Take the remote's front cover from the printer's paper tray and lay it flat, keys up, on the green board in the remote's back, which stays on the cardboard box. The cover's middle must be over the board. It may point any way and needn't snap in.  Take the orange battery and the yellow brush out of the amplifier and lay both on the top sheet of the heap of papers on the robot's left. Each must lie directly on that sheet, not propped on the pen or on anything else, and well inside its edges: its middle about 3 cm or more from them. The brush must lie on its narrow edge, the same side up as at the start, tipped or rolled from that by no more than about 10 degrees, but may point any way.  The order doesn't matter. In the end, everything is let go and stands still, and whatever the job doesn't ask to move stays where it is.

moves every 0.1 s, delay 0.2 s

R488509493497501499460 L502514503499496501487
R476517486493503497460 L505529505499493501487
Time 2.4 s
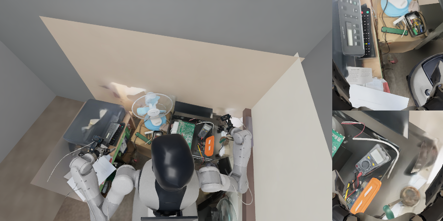C558 R614787389471562573593501536127e619783273 L392775340533559574592497462127e404777233

R463526479490503496460e501496482 L511541508499491500491e531513490
R457529476489503495460e505490480 L512547509499489501500e535512489
R455533473487502494460 L509550507498492500500
R454533472487502495460 L505547508499494499500
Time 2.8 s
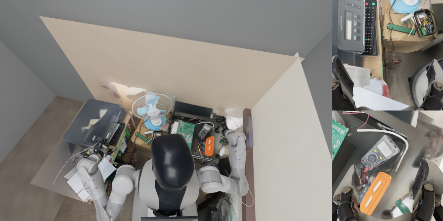C558 R605794383478569568595500530077e619783269 L392788343521561577596500474115e412782233

R455532473488503495470 L495543509500495499500
R454532473488502495483e518471504 L491540509500497498500
R456533474488501496494e523463511 L488533507e497501502
R461536473488501495500 L489527505e489495498
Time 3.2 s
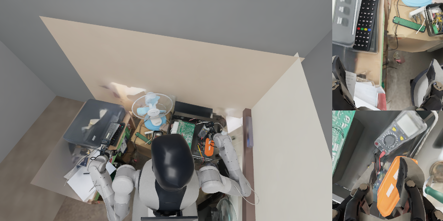C558 R588807373488581557597498524028e621780267 L391806346514562577598501482115e423788234

R469538477491501497500 L493517501
R476539481495500498500 L498508499
R486540485497500499500e500500502 Le491491492
R490540487e499501498 Le488488490
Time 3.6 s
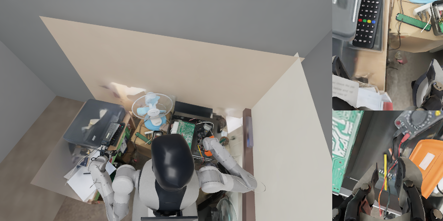C558 R575821363494589546598495521025e626771272 L388815348514562577599499483115e422787234

R498536489 L500502498
R498534489
R499520494
R499508496 Le495495496
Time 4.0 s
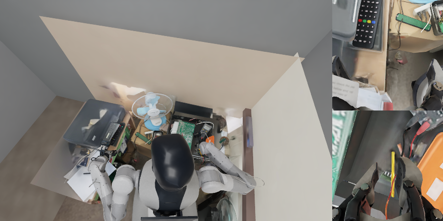C558 R572835359495589545597495522025e626772271 L388815348514562577599499483115e419785232

Le495495496
hold
hold
hold
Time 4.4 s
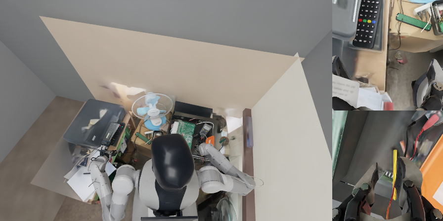C558 R572838358495590544598495522025e625773270 L388815348514562577599500483115e418784231

hold
L505500501499499505460
L510501502497498510460
L518499502497498512460
L519498503497498512460
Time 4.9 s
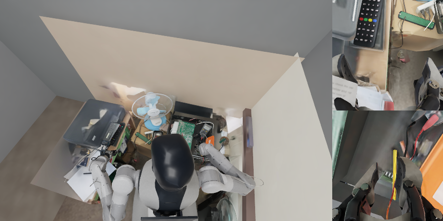C558 R572838358495590544597495522025e625773270 L388816348509564576599504484093e419784231

L517499506496497512460
L513499510496495512460
L509499516498494511460
L506500520498494510471e495512519
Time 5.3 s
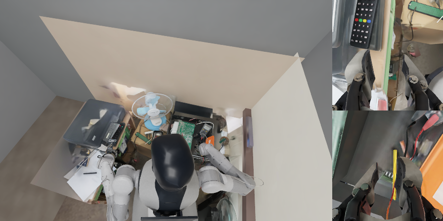C558 R572838358495590544597495522025e625773270 L392816349492570571597522489036e423786232

L504501522497494510488e492513524
L503500523497494511500
L503501523498494510500
L503502522497494510500
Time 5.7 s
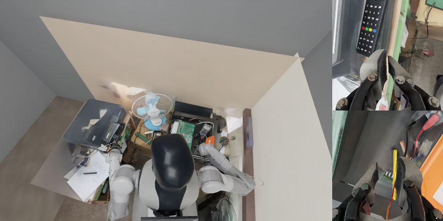C558 R572838358495590544597495522025e625773270 L392817356473571566593537498000e422791239

L502503521497493510500
L502502522498494510500
L498502518498496510500
L494502514498498510500
